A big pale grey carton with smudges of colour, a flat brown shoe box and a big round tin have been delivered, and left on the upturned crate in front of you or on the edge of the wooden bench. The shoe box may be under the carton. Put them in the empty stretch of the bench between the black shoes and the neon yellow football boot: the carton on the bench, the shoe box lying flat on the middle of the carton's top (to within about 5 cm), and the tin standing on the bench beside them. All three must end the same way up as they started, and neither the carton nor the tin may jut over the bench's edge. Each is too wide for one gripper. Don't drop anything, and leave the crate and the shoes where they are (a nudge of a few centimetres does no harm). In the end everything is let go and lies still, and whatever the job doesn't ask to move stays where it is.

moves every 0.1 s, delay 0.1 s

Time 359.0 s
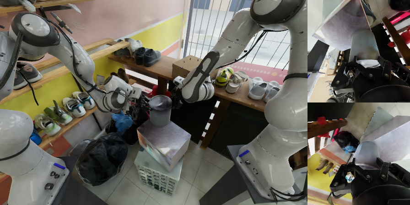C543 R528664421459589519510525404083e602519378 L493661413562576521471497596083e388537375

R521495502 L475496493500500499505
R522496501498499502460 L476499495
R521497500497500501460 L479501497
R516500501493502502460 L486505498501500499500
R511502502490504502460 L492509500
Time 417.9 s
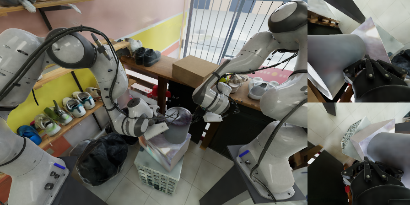C543 R560685392461592499413462469000e633537389 L510684374540591514413542475000e434538352

R399474456496496511500 L517457501504501490500
R396475467495497510500 L514456513503502490500
R396476475495497509500 L514456522504503490500
R397476484495497508500 L516455531504503490500e470481512
R399477489495497508500 L519454537505503489500
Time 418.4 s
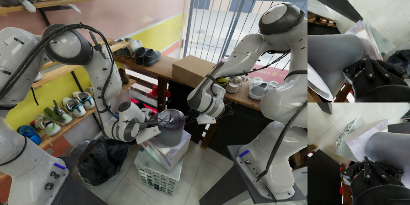C543 R547684388458591499414460468000e624539391 L498685370538591514413541473000e429537357

R402477492494497508500 L522453541505503489500
R404476494494497508500 L525451543506503489500
R406477496494497507500 L527451545506503489500
R408477496494497506500 L528451546506503490500
R409478497494497506500 L529451547506504490500e476478501
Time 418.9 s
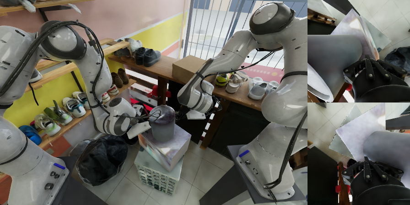C543 R534683398457590500414460468000e613537391 L486686378538591513413541472000e419537364

R409477496494496506500 L529452548506505491500
R411477498494497506500 L531452549506505491500
R412476500494497506500 L533452548506504491500
R419476502495497506500 L540453550505504491500
R424476504495497506500 L546454553505504492500
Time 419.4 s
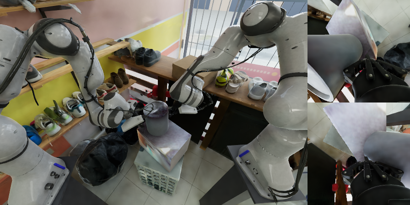C543 R524683409458591500414460468000e603535389 L476686390539591514413541472000e410536368

R438476503495497506500 L559455554505504492500
R449476501495497506500 L569454554506504492500
R462476491495496506500 L581454545506504491500
R470477481495495506500 L589454535506503491500
R472477468496494506500 L591457520506503491500
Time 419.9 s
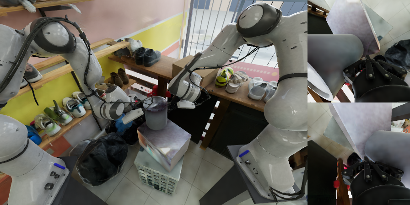C543 R525683421458591502413460469000e601535388 L477685402539591514413541472000e407536369

R472478458496493507500 L591459508505503492500
R465479453496493507500 L585464500504501492500
R458479453497494508500 L579468499503501492500
R449482458497495509500 L571473503503500492500
R442485464497495509500 L565476507503500491500
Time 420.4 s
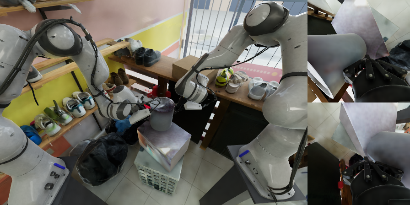C543 R537686417459591500413461469000e609535390 L487683399539591514412542475000e414536366

R438485468497495509500 L561478511504500491500
R436485472497496509500 L559480514504500491500
R439485474498496508500 L552483514503500492500
R443487476497496508500 L547487512503500493500
R464494485498498505500 L526498506501499496500
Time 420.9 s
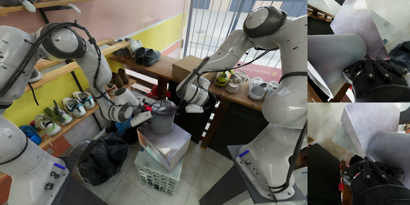C543 R538689414459591500413461469000e611538391 L489687397539591513412541475000e416538366

R485501495500499502500 L505509500499499500500
R486499496 L506505502
R486498498 L507502504
R488497499 L509499506
R488497500 L509498506
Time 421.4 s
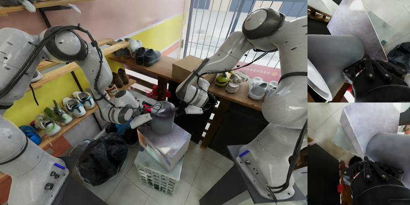C543 R537691413459591499414461468000e611540392 L488690395538592511412539474000e417540367

R488497500 L509498506
R488497500 L509498506
R489497499 L510498506
R489497499 L510498506
R489497499 L510498506
R489497499 L510498506
R489497499 L510498506
R489497499 L510498506
R489497499 L510498506
R479493493499500503500 L519492507501499497500
R470490487499499504500 L528486507502500496500
R458482482498498505500 L541475513504500493500
R445475478498497507500 L554463518506500491500
R441469476498497508500 L559455520506500490500
R438462475497496508500 L563447521507500489500
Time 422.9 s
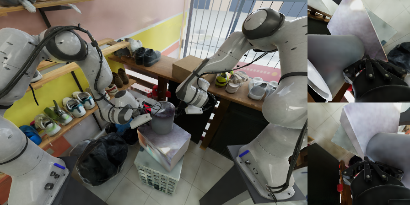C543 R537690413459591500414461467000e611540392 L488690395538592512412539474000e417540367

R438459474497496507500 L563443521506500489500
R439456472497496507500 L562440519506500489500
R440454470497496505500 L562440517505501490500
R441454467497497503500 L562441514505501490500
R443455466497497500500 L562444512504501489500
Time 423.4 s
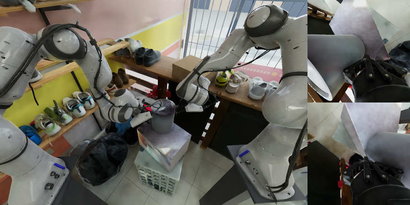C543 R537686417459591503414463466000e610536390 L488687398539591515412541475000e417539366

R446458466498498497500 L562448511504501489500
R448459467498498494500 L563450510504501488500
R449459468499498492500 L564450511505501488500
R449459469500499492500 L564450512505501487500
R447459470500499493500 L564450513505502487500
